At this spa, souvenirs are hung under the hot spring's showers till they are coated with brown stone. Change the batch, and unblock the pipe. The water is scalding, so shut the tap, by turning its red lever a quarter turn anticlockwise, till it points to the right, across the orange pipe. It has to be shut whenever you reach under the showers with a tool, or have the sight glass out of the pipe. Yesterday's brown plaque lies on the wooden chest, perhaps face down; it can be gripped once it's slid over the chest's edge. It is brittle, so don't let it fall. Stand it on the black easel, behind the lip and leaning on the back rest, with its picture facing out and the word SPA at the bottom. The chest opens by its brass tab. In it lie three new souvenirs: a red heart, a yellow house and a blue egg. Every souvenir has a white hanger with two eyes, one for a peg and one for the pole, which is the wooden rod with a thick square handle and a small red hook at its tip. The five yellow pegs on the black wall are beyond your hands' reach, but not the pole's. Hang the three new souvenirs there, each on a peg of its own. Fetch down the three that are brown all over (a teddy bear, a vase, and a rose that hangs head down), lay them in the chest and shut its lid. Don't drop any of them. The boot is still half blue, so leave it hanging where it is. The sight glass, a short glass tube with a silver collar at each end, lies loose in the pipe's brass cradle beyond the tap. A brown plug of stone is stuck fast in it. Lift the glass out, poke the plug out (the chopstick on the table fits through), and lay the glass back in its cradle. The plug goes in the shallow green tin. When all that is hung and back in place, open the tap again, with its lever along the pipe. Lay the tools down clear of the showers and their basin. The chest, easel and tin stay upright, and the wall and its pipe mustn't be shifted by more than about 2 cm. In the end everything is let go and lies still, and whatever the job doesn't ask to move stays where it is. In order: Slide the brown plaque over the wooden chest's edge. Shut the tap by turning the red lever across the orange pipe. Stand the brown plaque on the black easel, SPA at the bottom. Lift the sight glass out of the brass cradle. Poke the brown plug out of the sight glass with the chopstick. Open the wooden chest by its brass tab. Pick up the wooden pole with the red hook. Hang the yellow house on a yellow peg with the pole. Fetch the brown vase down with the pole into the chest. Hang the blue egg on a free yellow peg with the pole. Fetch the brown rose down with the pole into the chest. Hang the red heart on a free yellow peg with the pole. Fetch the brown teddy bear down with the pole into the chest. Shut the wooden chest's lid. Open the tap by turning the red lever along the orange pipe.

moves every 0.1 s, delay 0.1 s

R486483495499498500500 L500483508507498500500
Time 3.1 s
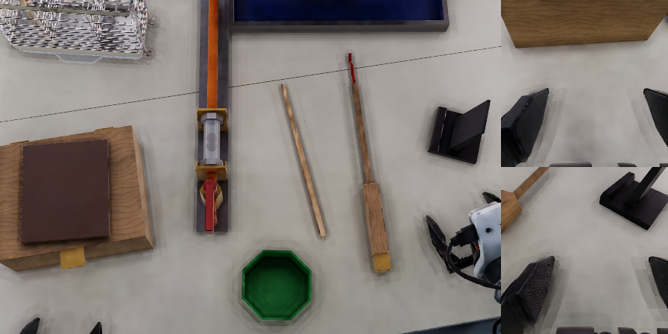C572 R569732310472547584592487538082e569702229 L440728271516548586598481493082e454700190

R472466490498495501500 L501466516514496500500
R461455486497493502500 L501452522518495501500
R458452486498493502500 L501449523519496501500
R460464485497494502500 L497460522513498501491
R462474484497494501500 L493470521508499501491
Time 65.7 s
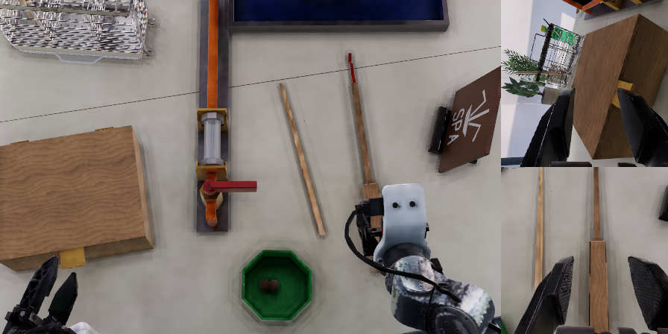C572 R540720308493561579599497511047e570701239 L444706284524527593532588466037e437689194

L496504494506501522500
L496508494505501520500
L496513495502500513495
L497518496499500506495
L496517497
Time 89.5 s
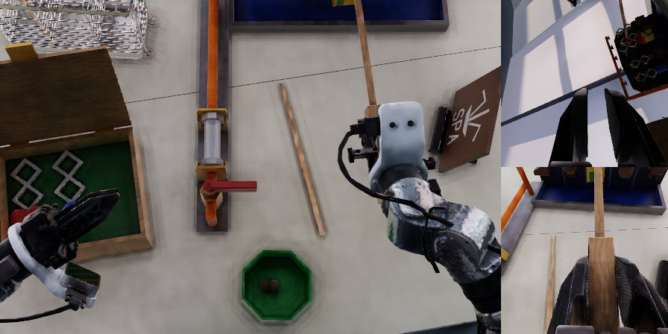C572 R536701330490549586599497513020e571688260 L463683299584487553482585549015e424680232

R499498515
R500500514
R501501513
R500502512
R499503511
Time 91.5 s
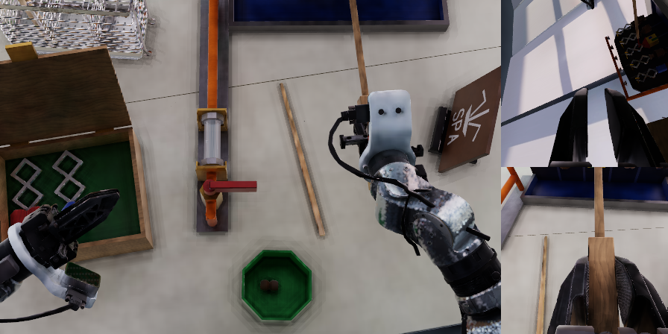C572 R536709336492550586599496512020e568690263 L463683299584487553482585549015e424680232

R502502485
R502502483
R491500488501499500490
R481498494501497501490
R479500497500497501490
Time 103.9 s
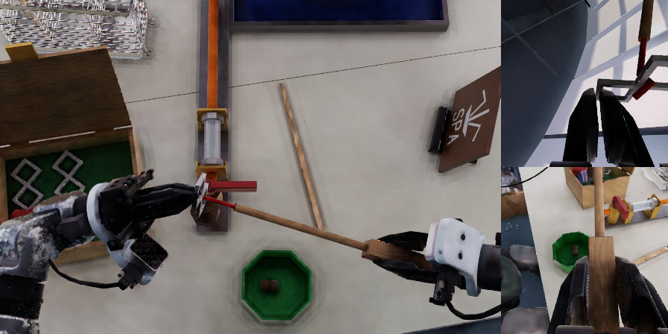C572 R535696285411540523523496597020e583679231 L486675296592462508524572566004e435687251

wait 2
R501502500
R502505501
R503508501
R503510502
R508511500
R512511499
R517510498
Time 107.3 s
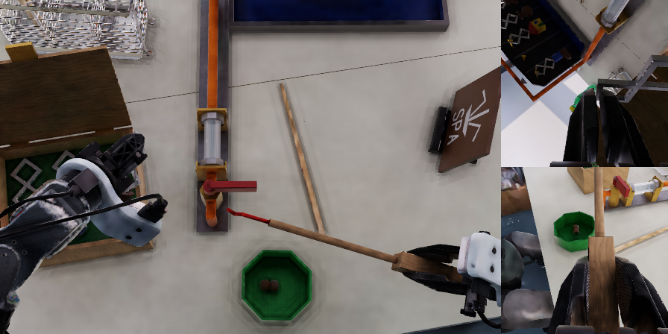C572 R545703283411540522522496597020e584676228 L466691318536562570436571470004e428673246

L480516512487483512497
L479517511487483512497
L480517511487483512497
L479517510488483512497
L478516510488483512497
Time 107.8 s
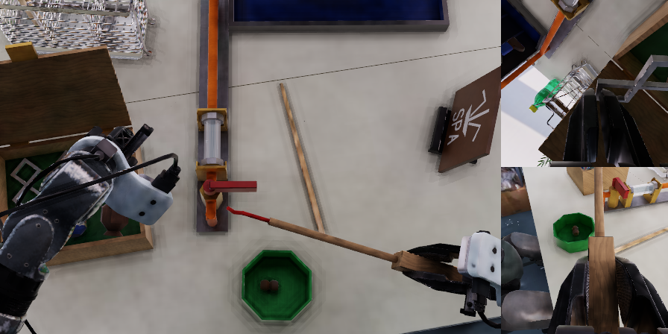C572 R544702283411540522522496597020e584676228 L460699322510579560435551443004e433672254

L479516509488484513497
L478515509488484513497
L479515507489485512497
Re501494502 L484509505492489509497
Re501494502 L487509503496493506497
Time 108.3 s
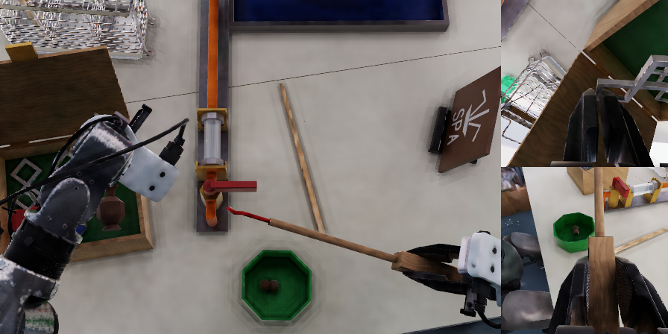C572 R545703283411540522522496597020e584676228 L454706325485588544443529423004e440672262

L492508503499496504497
L496508503500498503497
L497508503
L497507503e501497501
L497507503e501496501
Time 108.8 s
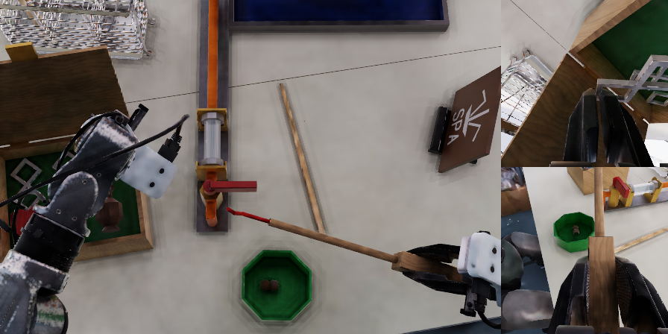C572 R544703283411540522522496597020e584674229 L451710325480589540446524419004e442672263

L497507502
L498504502
L497500502
L497499502
L498499502
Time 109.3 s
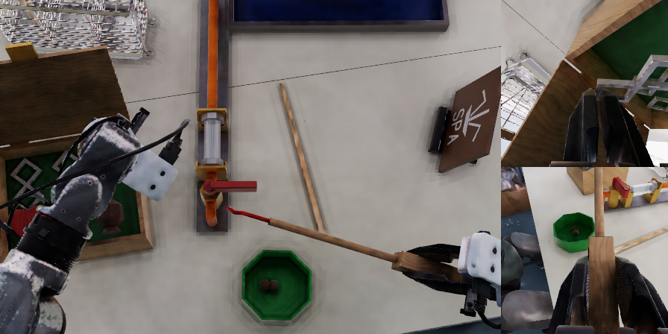C572 R545703283411540522522496597020e584674229 L451713326479589541446524420004e442672263

L498499502
L498499502
L499499502
L500498501
L500498501
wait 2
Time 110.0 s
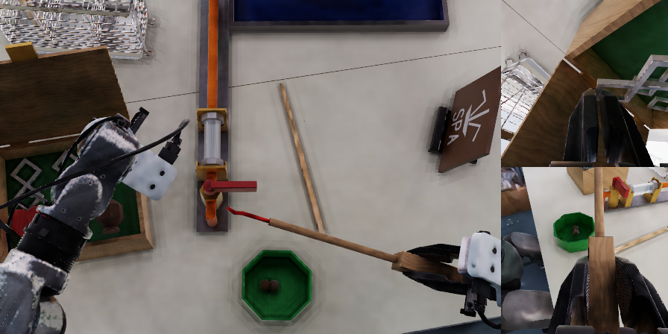C572 R545703283411540522522496597020e584674229 L451713326479589541446524419004e442672263

hold
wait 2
L499507500499499500497
L499513500
L499513500
L498513498
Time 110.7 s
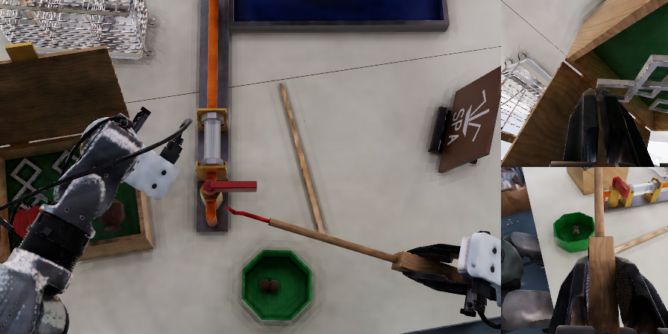C572 R545703283411540522522496597020e584674229 L451715326478589541446524419004e442673264

L499513499
L499513499
L499509499
L499509499
L500510499
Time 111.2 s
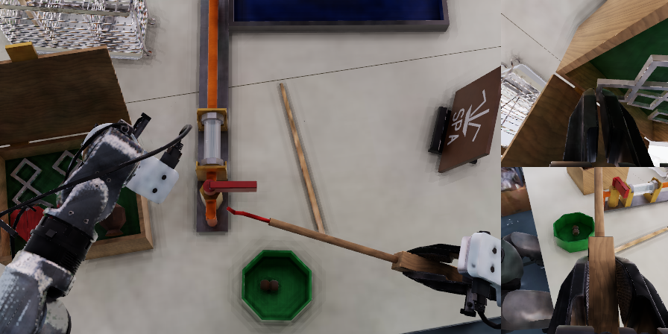C572 R545703283411540522522496597020e584674229 L450719326478589541446524419004e443675263

L499511499
L499510499
L499507499
L500505499
L500504499
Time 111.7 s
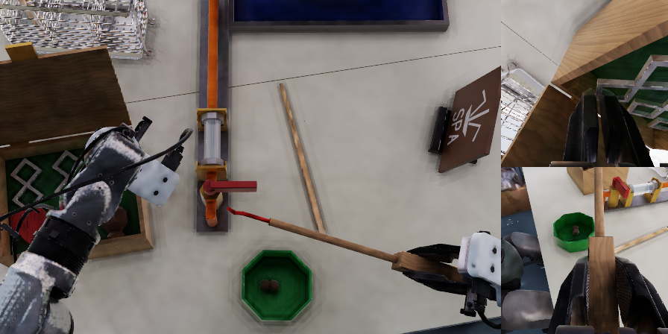C572 R545703283411540522522496597020e584674229 L450721326478589541446524419004e443676263

L499504499
L499503499
L500503498
L500503499
L500502499
L500502499
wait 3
L500501499499499500514
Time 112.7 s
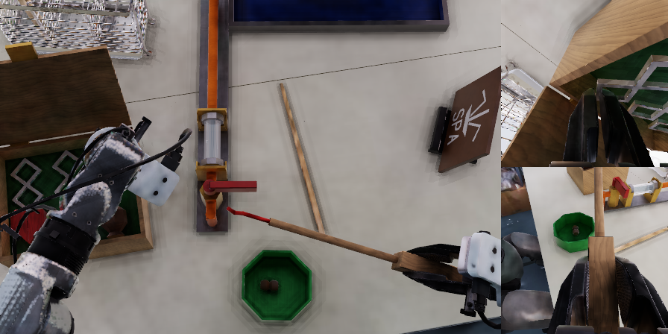C572 R545703283411540522522496597020e584674229 L450722326478589541447524419004e443676263

L500501499499499500513
L502490497500499500509
L503479496
L498477494501502498500
L489479494501503497500
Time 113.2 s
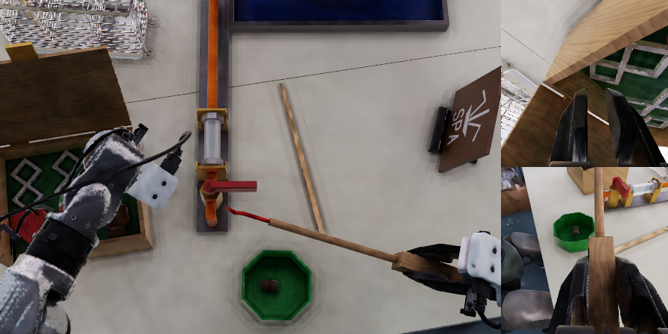C572 R545703283411540522522496597020e584674229 L450720324476589539447521418015e442676263

L483488494500504497500
L486495497500505497500
L489498499500505497500
L488500499500502497500
L489500499500501497500
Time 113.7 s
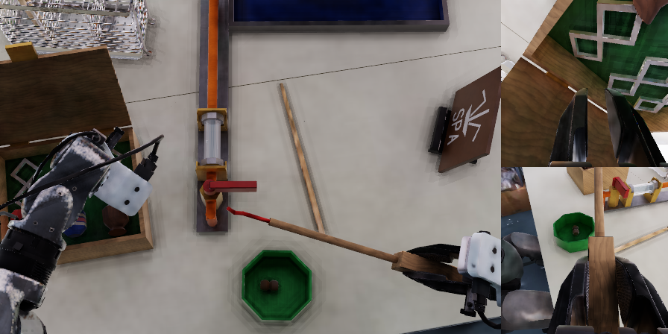C572 R545703283411540522522496597020e584674229 L443717322481590539443522421015e437673259

L492499499
L492499499500501498500
L492499500
L491499500500501498500
L493498500
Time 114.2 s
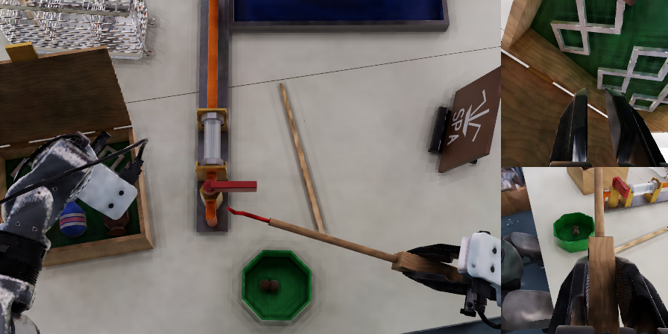C572 R545703283411540522522496597020e584674229 L439719321483591538441522422015e436672258

L496497500
L499496501
L499496501
L500497501
L500497501
L500497502
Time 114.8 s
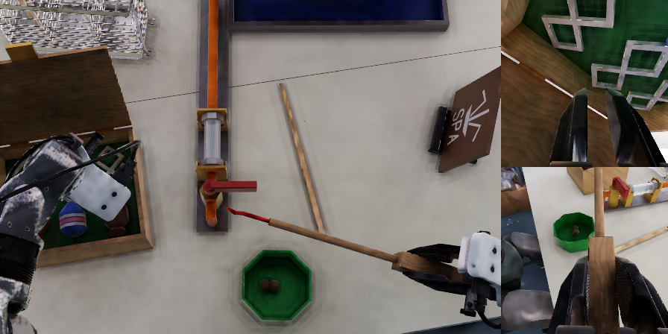C572 R545703283411540522522496597020e584674229 L438719321484591538441522422015e436672258

L500497502
L500497502
L501498501
hold
hold
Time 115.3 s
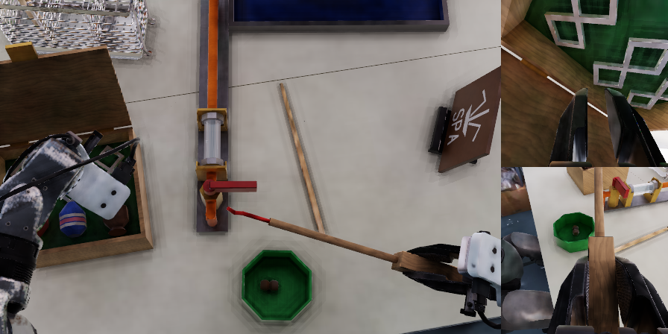C572 R545703283411540522522496597020e584674229 L438718321484591538441522422015e436672258

hold
L498506502501497500500
L497510504502495499500
L496513504502494500500
L496512502501495501500
L497511502
L497511502
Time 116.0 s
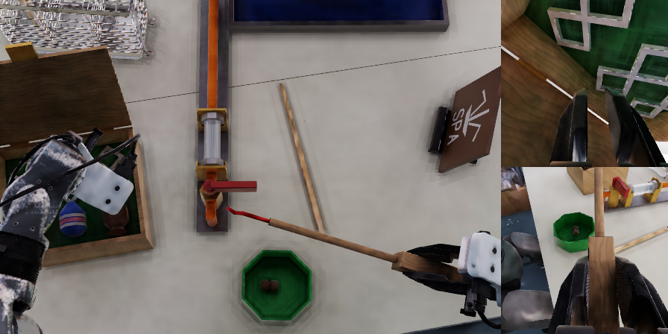C572 R545703283411540522522496597020e584674229 L438721323484590540447526419015e437674259

L497512502
L496512501
L497512501
L497509500
L498506499
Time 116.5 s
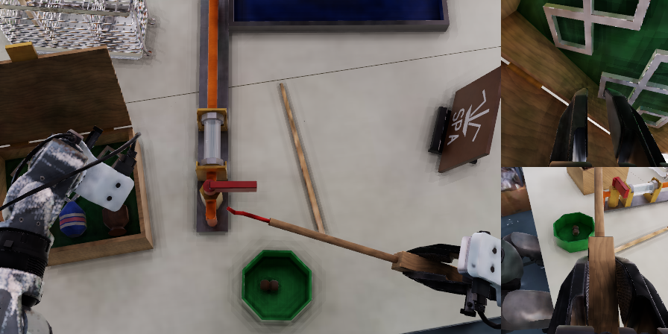C572 R545703283411540522522496597020e584674229 L437724324483590540448527419015e438675260

L499504498
L500503498
L500503498
L500503498
L500503498
L500503499
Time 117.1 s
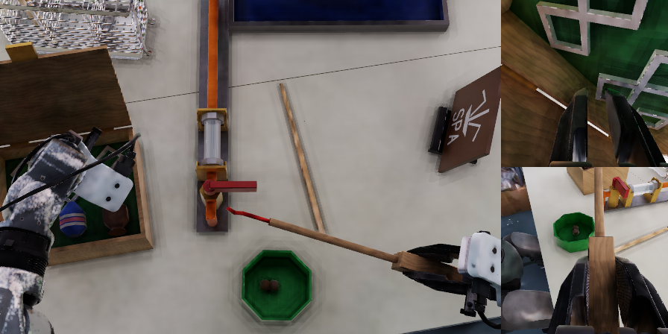C572 R545703283411540522522496597020e584674229 L436725324482590540448526419015e439675260

hold
hold
hold
hold
L500500500500500499484
L500500500500500499484
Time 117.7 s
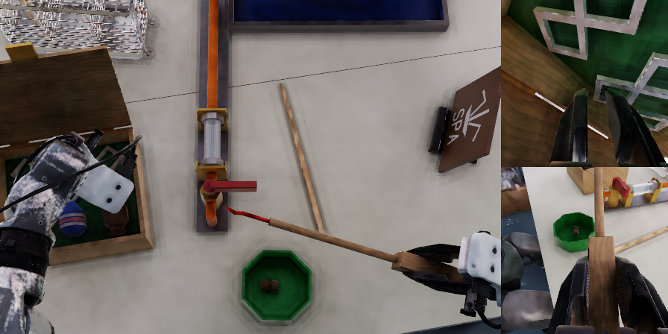C572 R545703283411540522522496597020e584674229 L436725324482590539447525419010e439675260

L500500500500500499495
hold
hold
hold
L500485498
L501470496
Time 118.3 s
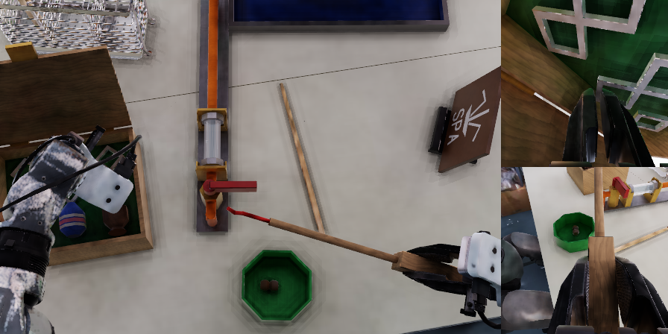C572 R545703283411540522522496597020e584674229 L436725324483590539447525419005e439675260

L506462495503503498496
L514463497506507495496
L519470497510510492496
L525475498514514489496
L529478499516516488496
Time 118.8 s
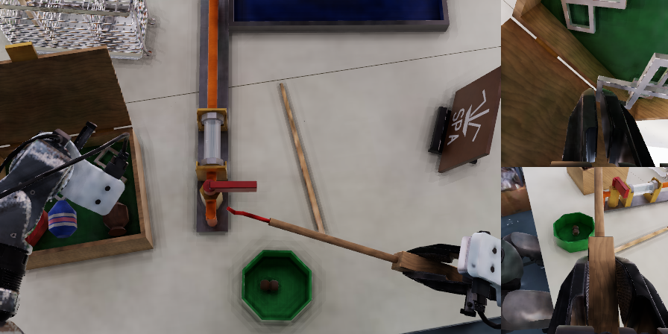C572 R545703283411540522522496597020e584674229 L437713322487589543445530422005e434671256

L528477498516515488496
L529476498516516487496
L526475496517515487496
L527476495517516487496
L527476494517516487496
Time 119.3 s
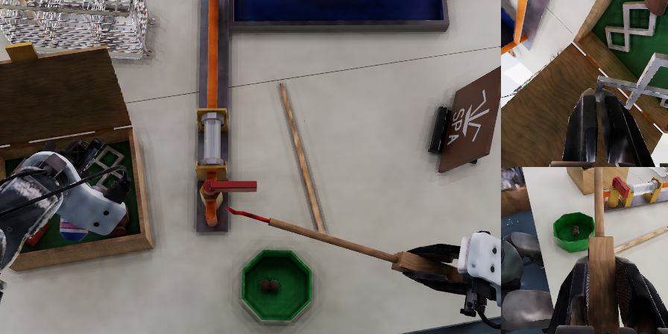C572 R545703283411540522522496597020e584674229 L448705320516576563438557446005e427670246

L525475494516516488496
L525476493516515488496
L524476492516515487496
L522477491516515488496
L521477491517515488496
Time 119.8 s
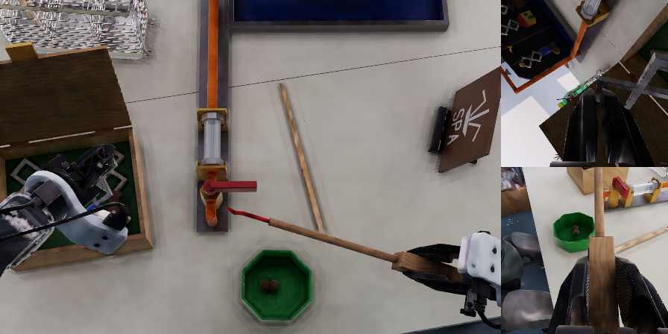C572 R545703283411540522522496597020e584674229 L458697317543556571443578474005e425670240

L520478490517514489496
L520479489516514489496
L520479489516514489496
L519481489516514489496
L518482488516514488496
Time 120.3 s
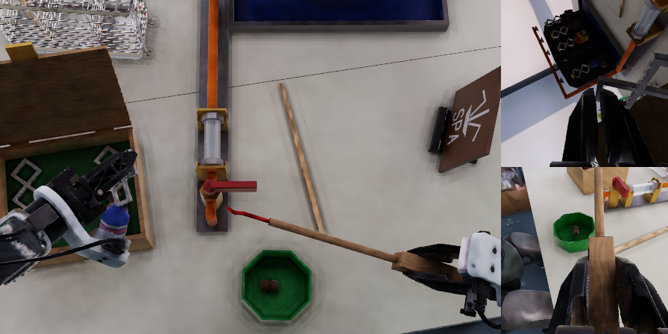C572 R545703283411540522522496597020e584674229 L466689312566530569456590504005e424672237

L517483488516514488496
L516483488516514488496
L516484488516514489496
L516485488516514489496e505517506
L514487488516513489496e506518507
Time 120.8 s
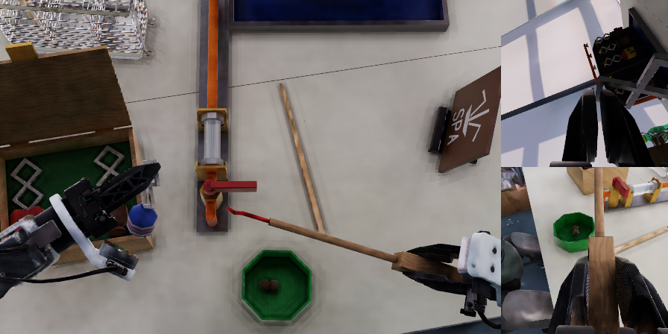C572 R545703283411540522522496597020e584674229 L475683307583502556477592532005e425677239

L513486487516513488496
L512486487516513489496
L512488487515513489496
L508493492510509493496
L506493493510507494496
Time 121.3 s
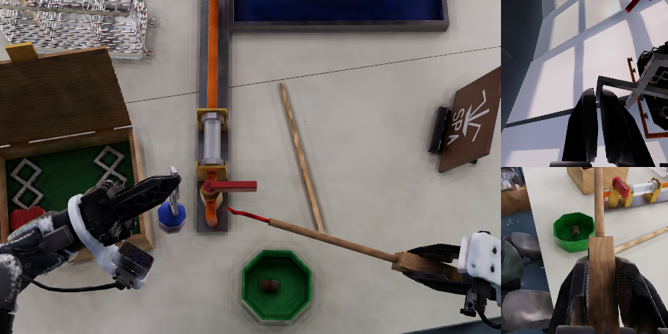C572 R545703283411540522522496597020e584674229 L481678302590477538500586551005e428683242

L506494493509507494496
L508493492509508493496
L505495494507506495496
L505496495506505496496
L505495495507506495496
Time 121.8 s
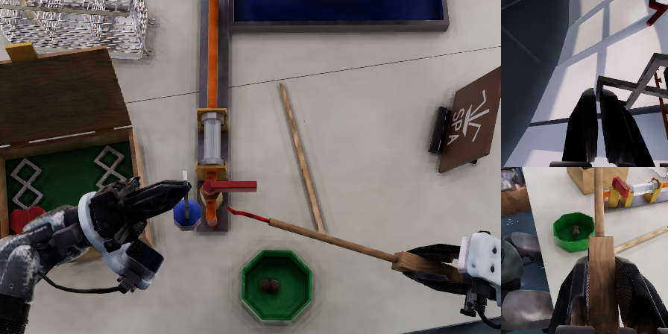C572 R545703283411540522522496597020e584674229 L484676299590465524515578561005e431686246

L506494494508507494496
L506495494508507494496
L504497495506504496496
L502498497503502498496
L500498498
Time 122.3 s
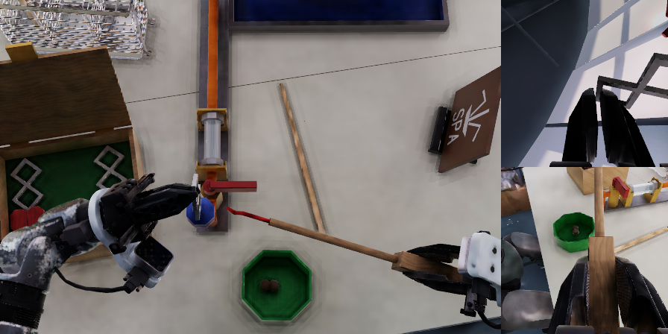C572 R545703283411540522522496597020e584674229 L486674297589457513525571566005e433687249

L500498498
L500498499
L501498499
L500498499
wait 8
R494499501
R488498501
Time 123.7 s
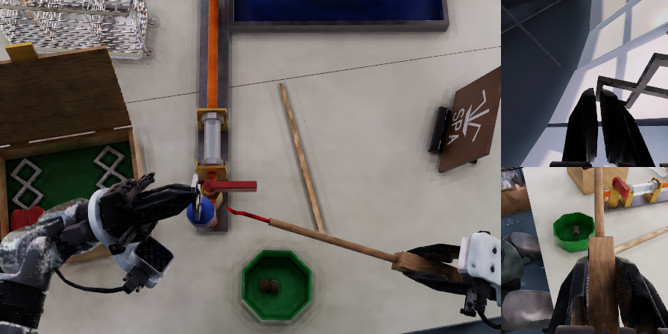C572 R545703283411540522522496597020e584674229 L486674296589456512526570566005e433687249

R482497500
R481497500
R482496500
R484496501
R487495502
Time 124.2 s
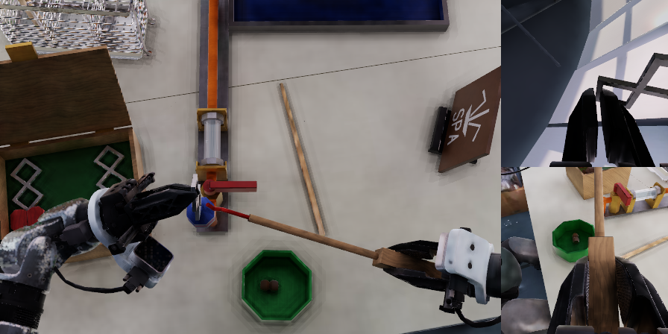C572 R538701284411541522523496597020e584673230 L486674296589456512526570566005e433687249

R490494501
R492494501
R492493501
R495491501
R497488501
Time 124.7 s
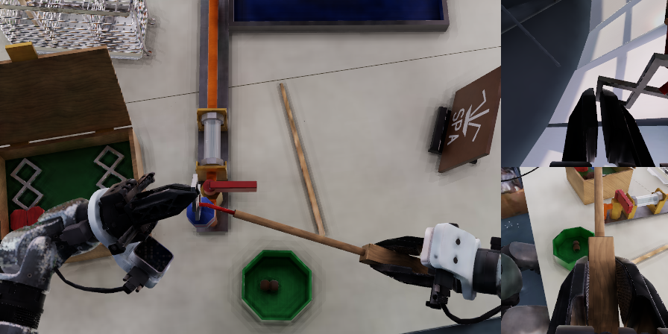C572 R534699285411541522522497597020e585671231 L486674296589456512526570566005e433687249

R499490501
R499494501
R499497500
hold
hold
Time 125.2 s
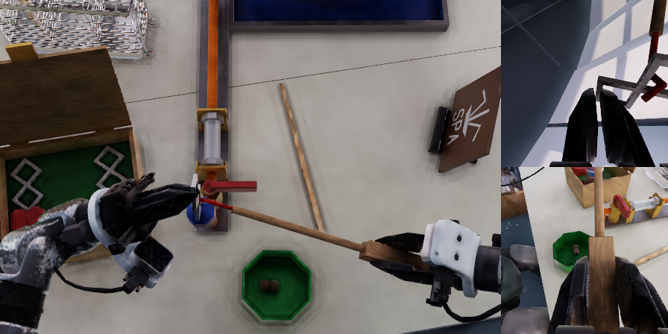C572 R534697285411540522523496597020e585670231 L486674296589456512526570566005e433687249

hold
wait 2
L500500500500500500514
L500500500500500500512
L491506498500500500508
L481511497
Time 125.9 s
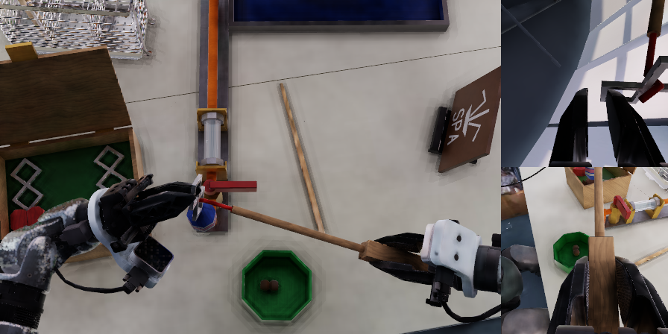C572 R534697285411540522523496597020e585670231 L486674296589455512526570566015e433687248

L478514500497495504500
L480513502494492507500
R501501502 L483510502492490507500
R502502503500502500490 L485506502493490506500
R504506508500505500490 L485506502493490506500
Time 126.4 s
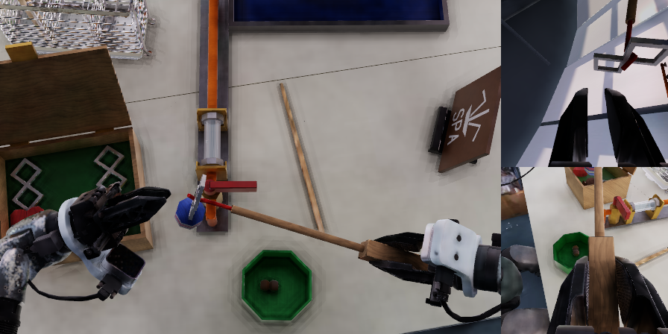C572 R534697285411540522523496597020e585671231 L477678297590463522515575565015e430685244

R506509511500508500490 L484505502493489506500
R509514517500512501490 L484505502493489506500
R510516520501515501490 L484505502493489507500
R510518523501517501490 L484505502493490507500
R509519524500517501490 L483505502493489506500
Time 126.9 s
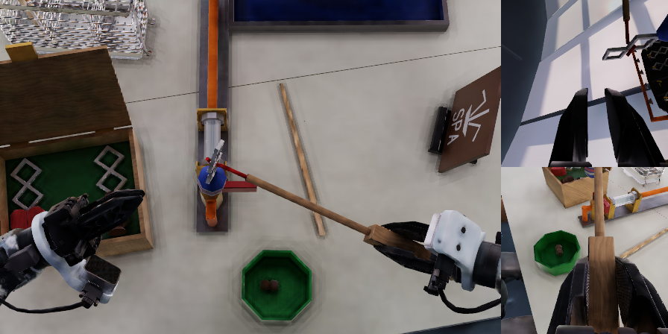C572 R537700291415539536537496593020e584673232 L470680298589476540496581558015e426681237

R507517524500517500490 L483506502493489506500
R506517523499518500490 L483506503493489506500
R504513521498519499490 L488503503496492504500
R501510519498519499490 L494502502498496502500
R498504518497519499490 L497502501
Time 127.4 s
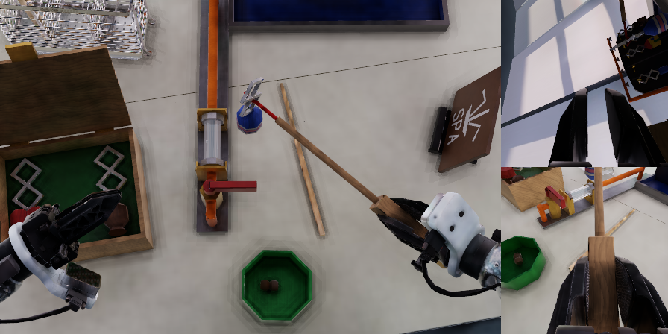C572 R540706302428539558561495579020e584677233 L464682299584487552482585550015e424677232

R496501518497520500490 L497502500
R494497517497520499490 L497502500
R491495516496520498490 L497502500
R489493516495521498490 L498502500
R489493517495521497490
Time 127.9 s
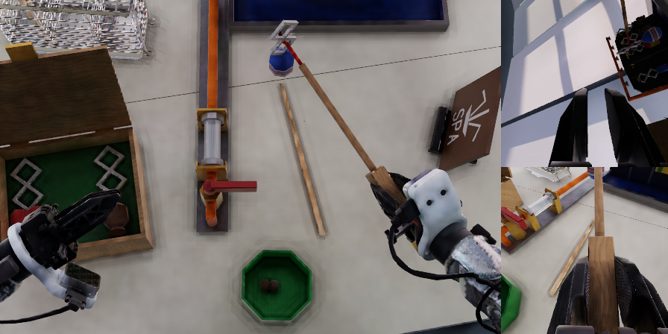C572 R537704311450541576582497557020e583679238 L464682299584488553481585549015e424677232

R489496518494522497490
R488499519493521497490
R486502519493518498490
R488506517493515497490
R490508515495511497490
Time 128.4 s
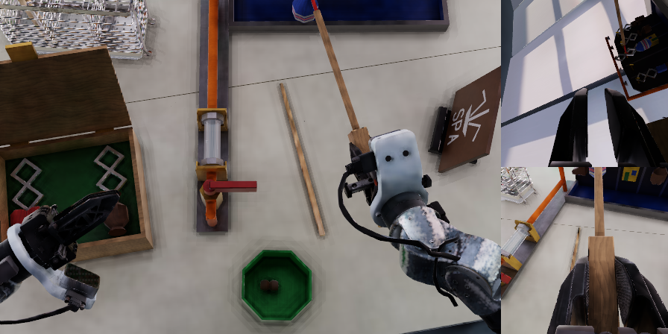C572 R531699321474546585595498530020e577683254 L463682299584488553481585549015e424677231

R491505513497508498490
R492504510499506498490e483510515
R492501509500504498490e485509512
R493499508501503498490
R496496509502503498490
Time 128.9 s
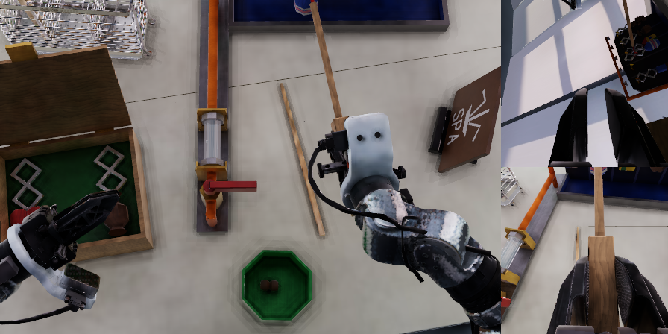C572 R526702325483551584598498521020e570688262 L463682299584488553481585549015e424677231

R494496508502502499490
R494496508503502499490
R494496508503502499490
R496496506503501499490
R497494504
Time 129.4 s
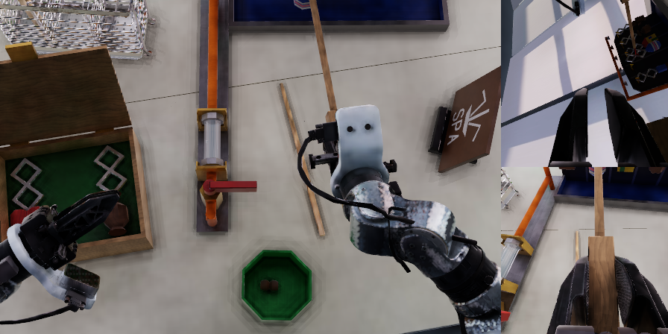C572 R524702328486551585598498518020e567689265 L463682299584488553481585549015e424677231

R498494503
R498494503
R497494503
R497494503
R498496502
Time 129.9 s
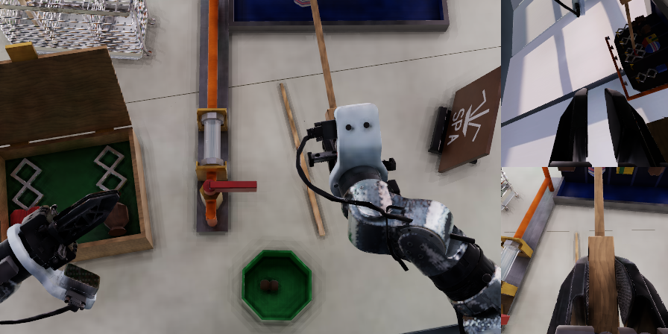C572 R524702328486550585598497517020e566689265 L463682299584488553481585549015e424677231

R499498501
R499498501
hold
hold
hold
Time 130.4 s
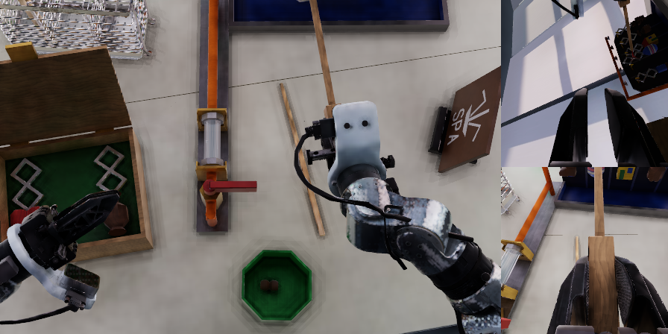C572 R524701329487549586598496517020e566688266 L463682299584488553481585549015e424677231

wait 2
R499500506
R499499513499501499490
R499499516
R499500514
R499501512
